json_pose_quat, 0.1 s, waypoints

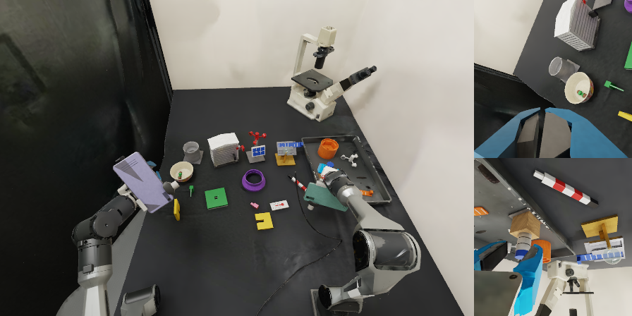R 477 -389 102, 65 -31 -69, 45 89 2, 45. L 330 258 270, 87 -15 -47, -49 -43 -76, 52. Camera -112 -6 858, 66 1 -75, 1 -100 -1
{"right": {"position": [0.477, -0.389, 0.102], "rotation": [0.383, 0.216, 0.894, -0.082], "gripper": 0.045}, "left": {"position": [0.330, 0.258, 0.270], "rotation": [0.216, -0.704, 0.489, -0.468], "gripper": 0.052}}

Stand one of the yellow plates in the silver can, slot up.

{"right": {"position": [0.473, -0.389, 0.104], "rotation": [0.382, 0.212, 0.895, -0.088]}, "left": {"position": [0.330, 0.257, 0.270], "rotation": [0.213, -0.704, 0.488, -0.469], "gripper": 0.053}}
